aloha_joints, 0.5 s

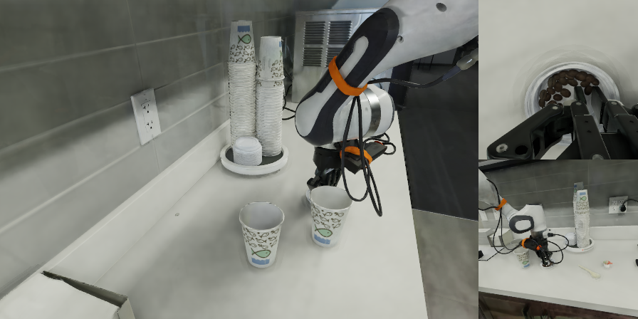R joints 38 31 -39 -125 35 146 -27, 552 -20 17, 0 0 -100, -3 100 0, 11. Camera 222 535 475, 68 -56 -47, -65 -76 -4
[0.669, 0.544, -0.676, -2.178, 0.618, 2.548, -0.467, 0.13]

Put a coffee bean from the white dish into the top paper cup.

[0.666, 0.548, -0.673, -2.174, 0.621, 2.548, -0.468, 0.00]
